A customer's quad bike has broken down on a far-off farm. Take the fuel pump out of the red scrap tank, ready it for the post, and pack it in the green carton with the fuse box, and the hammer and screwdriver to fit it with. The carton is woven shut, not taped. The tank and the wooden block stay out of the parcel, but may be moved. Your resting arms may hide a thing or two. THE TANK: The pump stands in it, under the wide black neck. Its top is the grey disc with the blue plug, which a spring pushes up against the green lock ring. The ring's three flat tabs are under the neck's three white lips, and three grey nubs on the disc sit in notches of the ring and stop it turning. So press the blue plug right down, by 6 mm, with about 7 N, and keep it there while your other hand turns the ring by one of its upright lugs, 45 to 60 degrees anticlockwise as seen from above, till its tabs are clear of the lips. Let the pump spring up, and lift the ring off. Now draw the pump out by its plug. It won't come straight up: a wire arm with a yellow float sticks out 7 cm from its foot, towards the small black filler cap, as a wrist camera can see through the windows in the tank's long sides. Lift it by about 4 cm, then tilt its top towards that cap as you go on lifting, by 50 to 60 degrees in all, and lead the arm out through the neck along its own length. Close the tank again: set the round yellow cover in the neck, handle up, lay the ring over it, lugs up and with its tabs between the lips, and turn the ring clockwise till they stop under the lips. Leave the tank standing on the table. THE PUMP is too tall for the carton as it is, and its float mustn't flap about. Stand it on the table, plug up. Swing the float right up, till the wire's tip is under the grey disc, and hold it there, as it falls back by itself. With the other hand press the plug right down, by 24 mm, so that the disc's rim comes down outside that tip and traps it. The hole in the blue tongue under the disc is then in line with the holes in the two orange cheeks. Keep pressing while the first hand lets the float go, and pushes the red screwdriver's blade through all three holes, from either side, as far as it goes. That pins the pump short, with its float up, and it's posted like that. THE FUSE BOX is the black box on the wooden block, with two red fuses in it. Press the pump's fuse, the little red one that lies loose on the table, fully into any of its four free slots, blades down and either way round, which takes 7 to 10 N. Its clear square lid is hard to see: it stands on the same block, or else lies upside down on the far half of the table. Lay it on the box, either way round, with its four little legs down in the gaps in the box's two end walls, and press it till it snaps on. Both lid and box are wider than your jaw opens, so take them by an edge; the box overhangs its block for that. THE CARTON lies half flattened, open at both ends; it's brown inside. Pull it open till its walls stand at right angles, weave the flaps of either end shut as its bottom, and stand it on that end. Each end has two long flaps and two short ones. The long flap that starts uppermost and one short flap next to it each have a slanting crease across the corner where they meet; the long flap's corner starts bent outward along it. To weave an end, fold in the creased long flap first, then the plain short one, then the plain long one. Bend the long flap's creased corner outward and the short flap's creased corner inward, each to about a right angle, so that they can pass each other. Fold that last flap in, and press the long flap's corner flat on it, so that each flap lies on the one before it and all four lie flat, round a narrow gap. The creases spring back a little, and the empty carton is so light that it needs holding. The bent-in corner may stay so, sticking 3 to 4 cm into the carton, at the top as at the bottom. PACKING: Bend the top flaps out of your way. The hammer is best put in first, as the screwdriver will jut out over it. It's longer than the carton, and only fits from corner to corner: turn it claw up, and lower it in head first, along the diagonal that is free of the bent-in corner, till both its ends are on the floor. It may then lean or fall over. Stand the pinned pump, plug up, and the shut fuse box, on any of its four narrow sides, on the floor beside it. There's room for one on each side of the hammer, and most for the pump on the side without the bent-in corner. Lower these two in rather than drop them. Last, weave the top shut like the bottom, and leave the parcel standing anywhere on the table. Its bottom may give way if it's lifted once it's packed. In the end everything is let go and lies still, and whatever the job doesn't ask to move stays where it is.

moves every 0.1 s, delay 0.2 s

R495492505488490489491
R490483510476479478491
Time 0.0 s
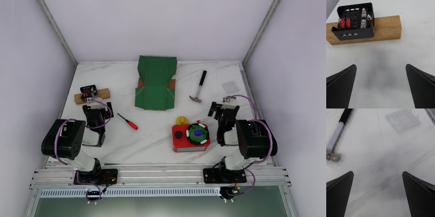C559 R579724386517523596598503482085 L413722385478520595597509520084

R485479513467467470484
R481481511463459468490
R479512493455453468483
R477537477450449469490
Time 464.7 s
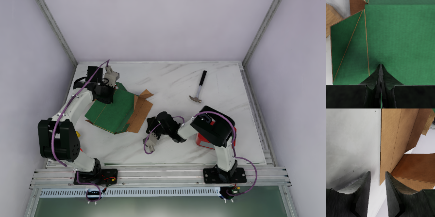C559 R479738369424555533450417523026 L434708386525582551591498458000

R498497502 L499496501
R499497502 L500496501
R499498501 L500496501
R499498501 L500496501
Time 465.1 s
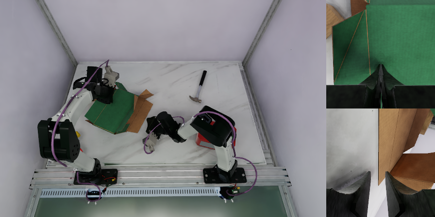C559 R479737369423554533450416523026 L433708386525582551591498458000

R499498501 L496496502
R499498501 L493496504
R499498501 L493496504
R499498501 L494496504
R499498501 L495496505
R499498501 L495496506
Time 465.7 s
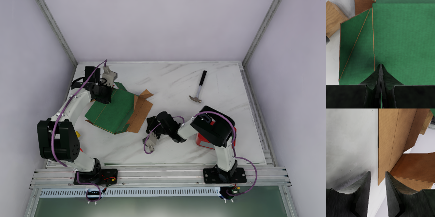C559 R479737369423554533451416523026 L431708386525582552591499459000

R499498501 L494496507
R500498502 L494496507
R500499502 L494496508
L495496508
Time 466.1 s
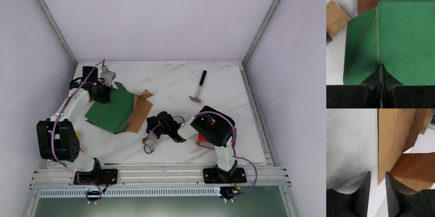C559 R479737369423554533451416523026 L429707386525582552591498458000

L497497507
L499497507
L500497507
L500498506
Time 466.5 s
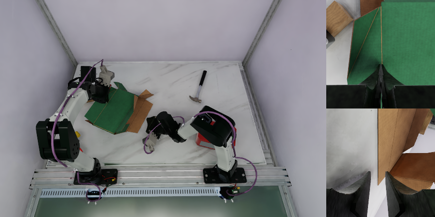C559 R479737369423554533451416522026 L428707387525581552591499458000

L500498506
L500498506
L500498506
L500498506
L500498505
L500498503
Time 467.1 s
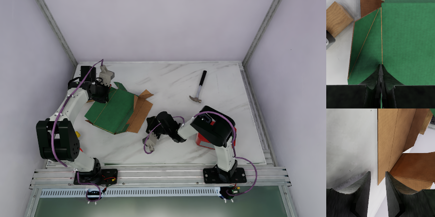C559 R479737369423554534451416522026 L428707387526581553591499458000

hold
hold
hold
hold
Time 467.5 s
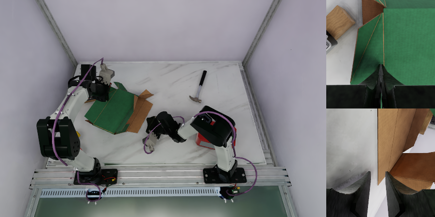C559 R479737369423554534451416522026 L428706389526581553591499458000

hold
hold
hold
hold
